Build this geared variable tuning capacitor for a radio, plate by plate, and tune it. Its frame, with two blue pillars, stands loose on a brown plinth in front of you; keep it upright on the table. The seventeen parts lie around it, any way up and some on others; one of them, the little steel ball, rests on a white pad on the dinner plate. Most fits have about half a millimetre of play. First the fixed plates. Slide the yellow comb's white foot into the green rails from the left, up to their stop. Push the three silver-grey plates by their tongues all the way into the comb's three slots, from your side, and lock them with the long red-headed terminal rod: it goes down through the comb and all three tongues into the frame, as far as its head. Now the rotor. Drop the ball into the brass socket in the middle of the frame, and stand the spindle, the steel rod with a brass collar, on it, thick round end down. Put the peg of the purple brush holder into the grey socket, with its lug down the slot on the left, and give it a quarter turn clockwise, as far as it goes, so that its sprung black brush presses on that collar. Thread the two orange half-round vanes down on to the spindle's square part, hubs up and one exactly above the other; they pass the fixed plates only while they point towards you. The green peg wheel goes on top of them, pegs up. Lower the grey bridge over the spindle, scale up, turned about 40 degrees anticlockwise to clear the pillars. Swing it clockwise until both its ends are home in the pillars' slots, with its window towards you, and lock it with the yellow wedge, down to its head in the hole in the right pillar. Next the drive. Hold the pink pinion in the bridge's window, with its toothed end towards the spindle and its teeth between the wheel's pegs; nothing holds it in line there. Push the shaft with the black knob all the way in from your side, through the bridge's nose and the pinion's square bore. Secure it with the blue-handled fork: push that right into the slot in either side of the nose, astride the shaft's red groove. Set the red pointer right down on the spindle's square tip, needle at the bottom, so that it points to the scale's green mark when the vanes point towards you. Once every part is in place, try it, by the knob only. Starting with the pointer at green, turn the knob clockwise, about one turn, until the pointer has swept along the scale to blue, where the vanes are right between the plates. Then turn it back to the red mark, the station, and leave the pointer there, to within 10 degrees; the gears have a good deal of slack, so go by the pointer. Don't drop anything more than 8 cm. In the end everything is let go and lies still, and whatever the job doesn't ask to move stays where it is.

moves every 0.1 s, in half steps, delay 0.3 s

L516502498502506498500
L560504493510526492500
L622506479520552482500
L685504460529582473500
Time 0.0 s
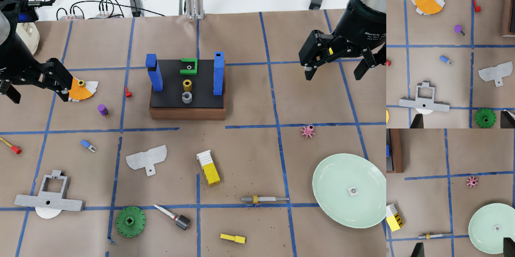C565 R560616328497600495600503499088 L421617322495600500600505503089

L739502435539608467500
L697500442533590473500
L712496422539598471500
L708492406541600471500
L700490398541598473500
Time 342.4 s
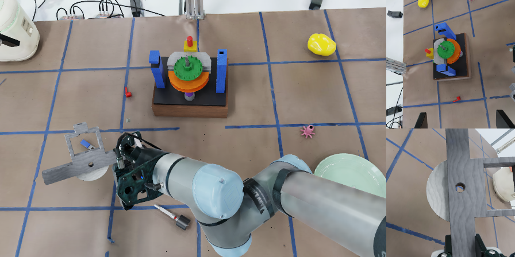C565 R451651307427554541488431571028 L430578336541586530493535407081

R615416542551472529490
R597432534543476525490
R581446526534480519490
R554466517524486513490
R534480509514492508490
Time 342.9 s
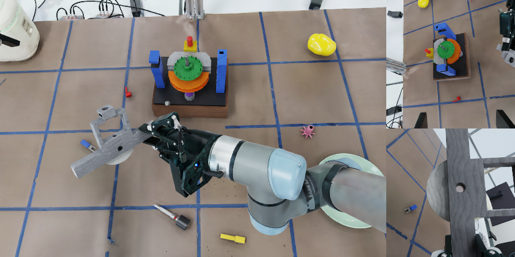C565 R468637314413530540492413548028 L430578336541586530493535407081

R518492506508496504490
R508498504
R504500502
hold
hold
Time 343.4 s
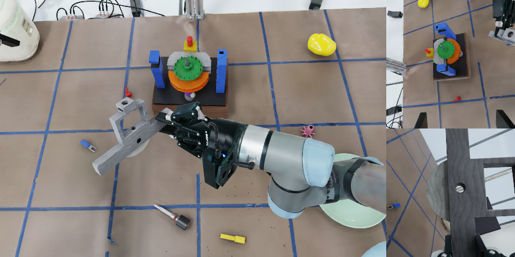C565 R476631316409519537496407537028 L430578336541586530493535407081

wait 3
L500506500498500500500
L504524500490506498500
L510552498480514494500
L520584492468524489500
L530610483456532483500
L539632473445540475500
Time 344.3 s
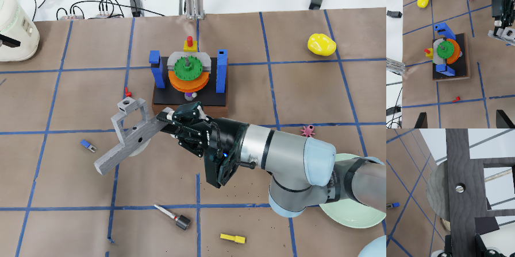C565 R476632317409519537496407536028 L430579336541587528493534406081

L547644463437546467500
L555646451431550457500
L559640441427552450500
L563624435423550442500
L563606435423546436500
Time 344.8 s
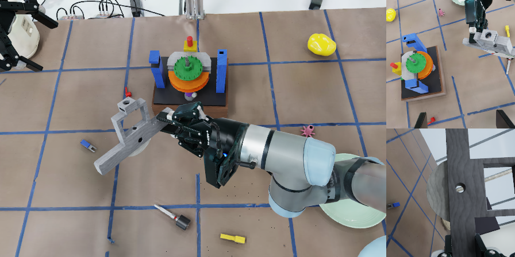C565 R476632317409519537496407536028 L435596333552585499478513403081

L561584439423540430500
L557562447426532428500
L553544459429524429500
L545528471435518433500
L540518485441512439500
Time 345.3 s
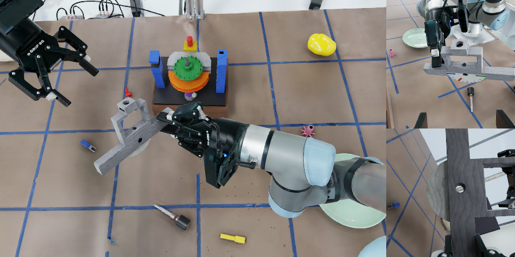C565 R476632317409519537496407536028 L444615323568557454453486413081

L532510495449506447500
L524504501459502457500
L516502506469500469500
L510500506480500480500
L506500504488500488500
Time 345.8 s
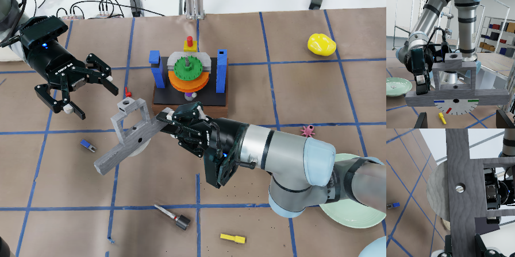C565 R476632317409519537496407536028 L451619319575513435439477424081

L504500502494500494500
hold
hold
hold
hold
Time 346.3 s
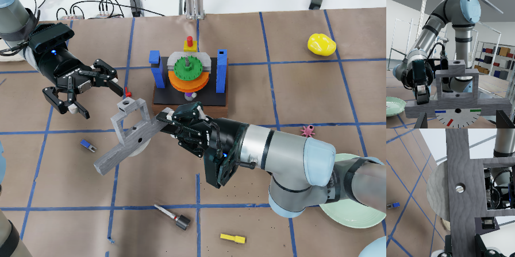C565 R476632317409519537496407536028 L452619319576498435436475427081

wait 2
L508500492500500502505
L518500486500500502505
L522500480500500502505
L529498473500500500505
L531498471
